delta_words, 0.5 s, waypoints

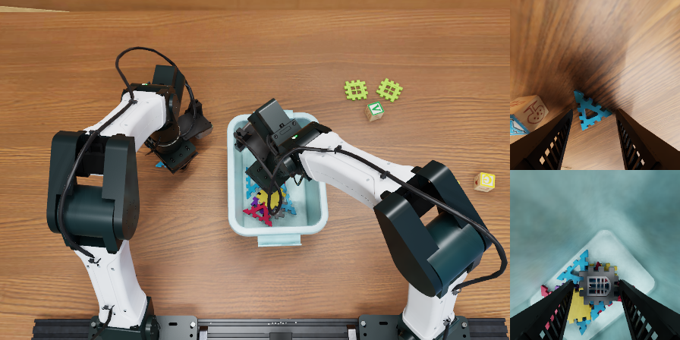R 18 851 312, -24 95 20, 66 2 75, 59. L -186 881 349, -5 100 -1, 69 3 -73, 57. Camera 896, -1 94 34, 100 1 0

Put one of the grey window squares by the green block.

R up 2 away 2 tipaway 0 close 21 L right 1 up 16 away 9 tipaway 2 close 1
